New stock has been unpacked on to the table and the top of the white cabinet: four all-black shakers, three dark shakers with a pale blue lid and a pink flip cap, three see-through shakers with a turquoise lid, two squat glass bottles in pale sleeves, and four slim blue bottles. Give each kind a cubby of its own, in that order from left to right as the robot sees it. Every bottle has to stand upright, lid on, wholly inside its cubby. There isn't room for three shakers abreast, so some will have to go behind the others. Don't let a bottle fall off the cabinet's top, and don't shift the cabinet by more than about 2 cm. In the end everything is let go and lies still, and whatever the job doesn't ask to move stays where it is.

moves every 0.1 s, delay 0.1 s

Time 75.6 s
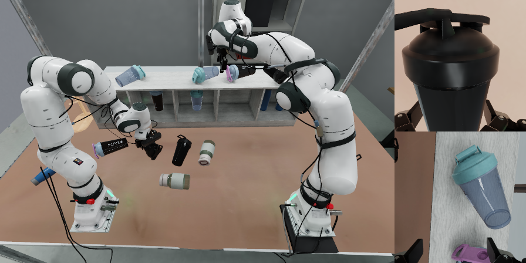C545 R533631509494595529485470594089e598590389 L420737449491599511424500435085e389578388

R484501515509478503500
R484500513508480503500
R483499513507481504500
R483499513507482503500
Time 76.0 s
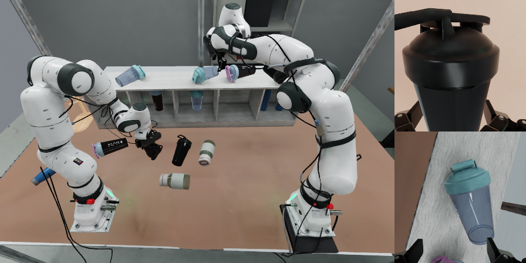C545 R528631515485592536468461586089e598590390 L420737449491599511424500435085e389578388

R483500514507482503500
R485505515507484502500
R486509516507485502500
R486522518505489501500
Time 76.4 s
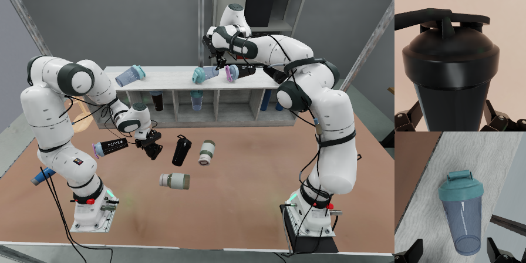C545 R523631519477590538456456578089e599591392 L420737449491599511424500435085e389578388

R485533519504493500500
R488529516503495499500
R487530516503496499500
R487526516503497500500
